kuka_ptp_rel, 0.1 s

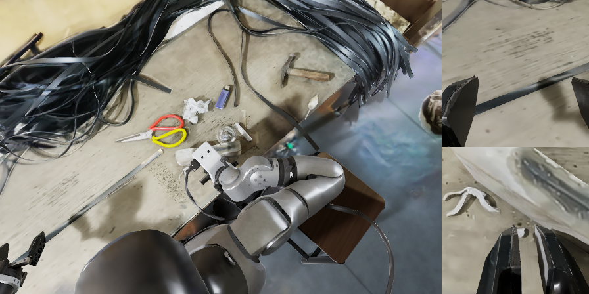R joints 6 -63 14 -55 98 37 -63, 182 -158 28, 57 6 -82, 11 -99 1, 14. L joints -19 51 32 -24 6 81 -74, 290 276 116, 71 -34 -62, -36 -93 9, 80. Camera 49 -93 711, 22 -18 -96, -63 -77 0

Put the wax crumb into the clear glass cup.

R: PTP_REL {A1 -0.07, A2 0.02, A3 0.07, A4 0.05, A5 0.01, A6 -0.01, A7 -0.02}
R: GRIP(13.9)
